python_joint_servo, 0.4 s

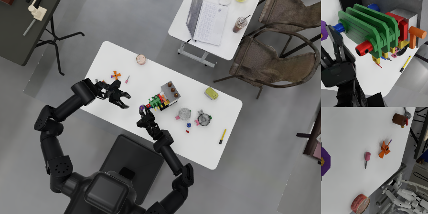R joints -39 -27 78 -87 -19 9 -4, 471 90 95, 55 74 -39, 82 -39 43, 33. L joints -37 54 -36 -99 50 54 -55, 458 172 236, 5 -83 -56, -83 -35 44, 68. Camera 423 -72 1383, 9 4 -100, 45 -89 0
right.servo_j([-0.674, -0.469, 1.361, -1.524, -0.333, 0.162, -0.061])
right.gripper.move(0.033)
left.servo_j([-0.651, 0.941, -0.632, -1.720, 0.870, 0.941, -0.967])
left.gripper.move(0.068)

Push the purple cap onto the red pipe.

right.servo_j([-0.734, -0.534, 1.452, -1.618, -0.106, 0.155, -0.125])
right.gripper.move(0.022)
left.gripper.move(0.069)
